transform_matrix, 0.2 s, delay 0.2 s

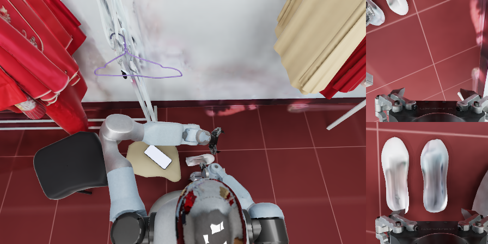R 276 -76 184, 13 19 -97, -99 -8 -14, 103. L 403 -190 491, 9 -63 -77, 91 -26 32, 103. Camera 52 47 1631, 39 -1 -92, -3 -100 0
right matrix: 0.106 -0.986 0.126 0.276 -0.979 -0.081 0.189 -0.076 -0.176 -0.143 -0.974 0.184; gripper: 0.103
left matrix: 0.401 0.912 0.088 0.403 0.734 -0.262 -0.626 -0.190 -0.548 0.315 -0.775 0.491; gripper: 0.103

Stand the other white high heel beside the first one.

right matrix: 0.108 -0.987 0.123 0.272 -0.978 -0.083 0.189 -0.074 -0.176 -0.141 -0.974 0.191; gripper: 0.104
left matrix: 0.399 0.913 0.087 0.403 0.734 -0.261 -0.627 -0.191 -0.549 0.314 -0.774 0.491; gripper: 0.104
